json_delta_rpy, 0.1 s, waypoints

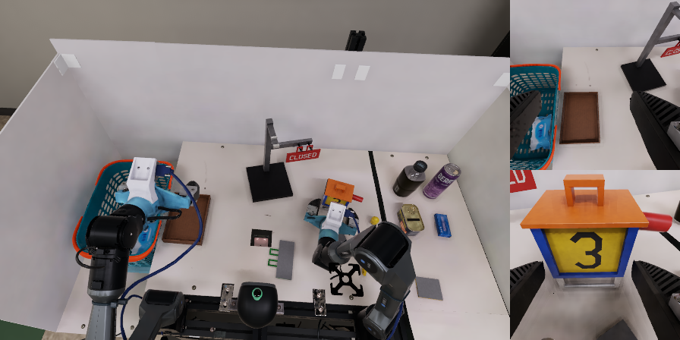R 347 -208 49, 89 -25 -38, -27 -96 0, 95. L 233 270 329, 79 -8 -61, -7 -100 4, 97. Camera -142 44 952, 57 2 -82, 6 -100 1

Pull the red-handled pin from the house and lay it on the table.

{"right": {"position": {"x": -21.1, "y": 4.8, "z": 10.7}, "rotation": {"roll": -0.2, "pitch": 0.1, "yaw": -0.2}, "grip": 1.00}, "left": {"position": {"x": 35.9, "y": -50.1, "z": -1.0}, "rotation": {"roll": -3.9, "pitch": -2.9, "yaw": -9.1}}}
